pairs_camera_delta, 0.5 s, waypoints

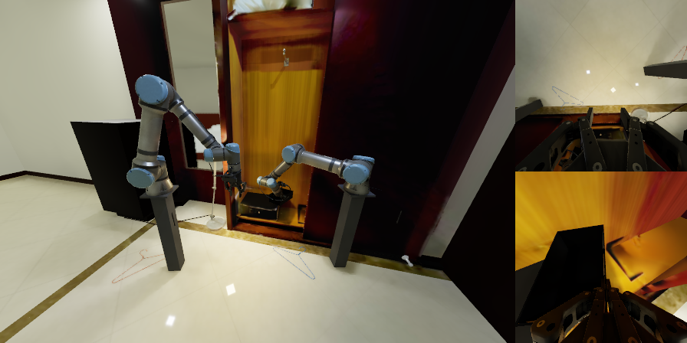R 244 256 1562, 45 53 72, 73 25 -63, 4. L -137 148 1012, -1 93 37, -96 -11 24, 57. Camera 1154, 1 -94 -35

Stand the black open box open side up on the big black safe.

R: position x=-98 y=-16 z=+56 rotation rx=+1.8 ry=-18.2 rz=-8.0 grip=-4 | L: position x=+0 y=+0 z=+0 rotation rx=+0.0 ry=-0.1 rz=+0.0 grip=-1
